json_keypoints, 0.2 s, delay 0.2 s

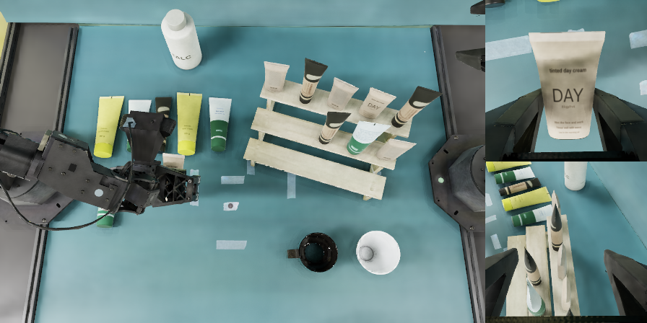R 90 -254 404, 33 80 -50, 92 -39 0, 62. L -21 158 92, 29 -16 -94, -14 -98 12, 33. Camera -173 -2 778, 27 3 -96, 2 -100 -3
{"right": {"points": [49.8, -349.8, 464.5, 52.0, -238.2, 404.1, 127.9, -270.2, 403.9]}, "left": {"points": [-56.2, 176.5, 205.1, -24.7, 131.5, 95.1, -17.2, 183.9, 88.8]}}

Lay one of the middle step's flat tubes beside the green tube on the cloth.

{"right": {"points": [49.9, -349.7, 464.5, 51.9, -238.2, 403.9, 127.9, -270.2, 403.7]}, "left": {"points": [-44.4, 208.5, 184.2, -33.6, 178.2, 66.6, -31.1, 220.8, 63.7]}}
